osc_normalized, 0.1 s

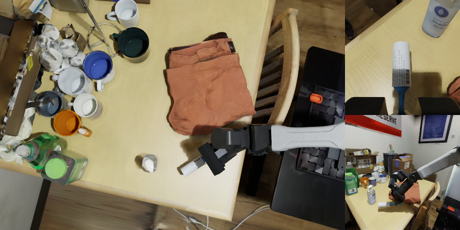R 443 152 58, 42 46 -78, 72 -69 -1, 8. Camera 577 186 1150, 3 -11 -99, -97 -25 0

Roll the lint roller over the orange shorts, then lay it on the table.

[0.002, 0.016, -0.025, 0.000, 0.000, 0.000, 1.00]
